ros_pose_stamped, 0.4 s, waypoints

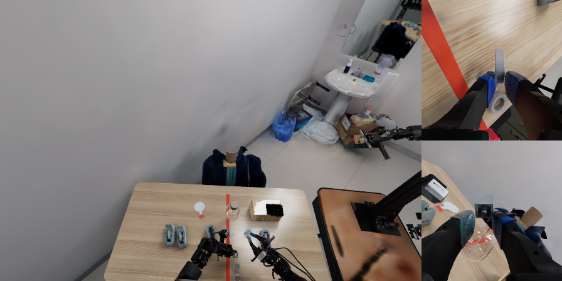R 293 -104 199, 64 75 18, 54 -60 59, 17. L 242 -29 64, 2 -67 -74, -22 -73 65, 9. Camera -69 66 1278, 68 4 -73, 6 -100 -1
right_pose: {position: {x: 0.2931, y: -0.1044, z: 0.1990}, orientation: {x: -0.466, y: -0.437, z: -0.765, w: 0.084}}
right_gripper: {position: 0.0167}
left_pose: {position: {x: 0.2419, y: -0.0294, z: 0.0638}, orientation: {x: 0.928, y: -0.103, z: 0.048, w: 0.354}}
left_gripper: {position: 0.0093}

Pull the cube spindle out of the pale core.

right_pose: {position: {x: 0.2933, y: -0.1040, z: 0.1984}, orientation: {x: -0.466, y: -0.438, z: -0.765, w: 0.083}}
right_gripper: {position: 0.0030}
left_pose: {position: {x: 0.2423, y: -0.0550, z: 0.0397}, orientation: {x: 0.920, y: -0.088, z: 0.034, w: 0.380}}
left_gripper: {position: 0.0006}
